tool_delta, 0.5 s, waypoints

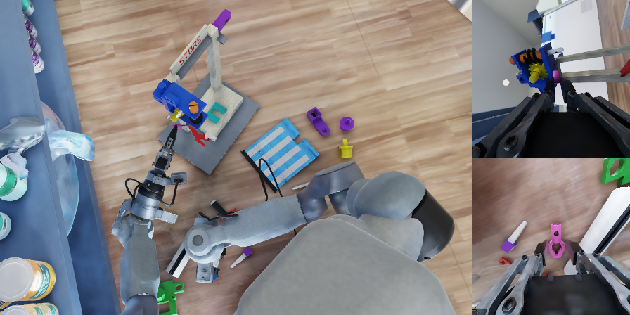R -75 1406 104, 0 100 1, -100 0 8, 36. L -160 1136 402, 37 -34 87, -6 92 38, 12. Camera 1433, 0 96 27, 100 0 0

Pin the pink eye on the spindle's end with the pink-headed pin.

R503499512500500499499 L500500499499500500488
